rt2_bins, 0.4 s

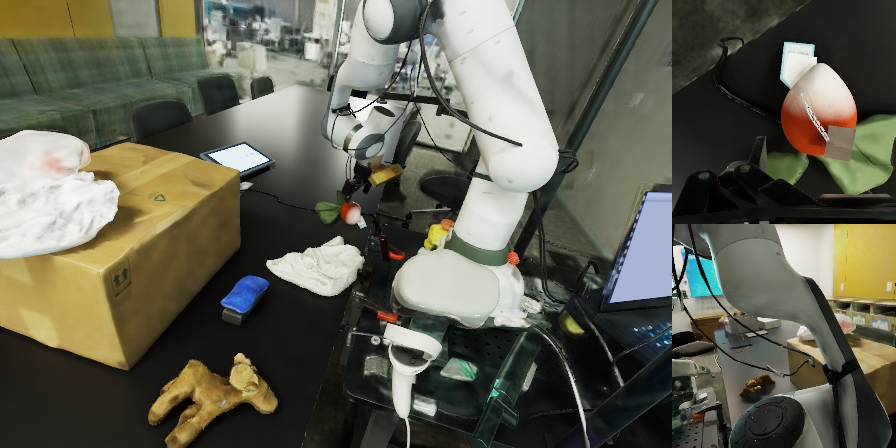R 331 -396 120, 12 -23 -97, 51 85 -14, 90. Camera 185 661 647, 16 -84 -52, -95 -28 16

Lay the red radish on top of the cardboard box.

0 129 126 119 128 128 128 0
